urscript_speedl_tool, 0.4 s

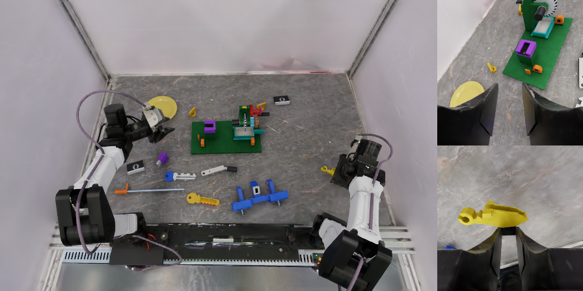R 386 879 336, 16 89 43, 90 4 -43, 21. L -199 775 514, 81 27 53, 46 29 -84, 35. Camera 962, -3 88 48, 100 3 0

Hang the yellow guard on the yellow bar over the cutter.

speedl(in_tool([0.055, -0.095, -0.024, 0.15, -0.13, -0.08]), a=5) # right
rq_move(255) # right
speedl(in_tool([0.010, 0.020, 0.036, -0.09, 0.07, 0.32]), a=5) # left
rq_move(152) # left
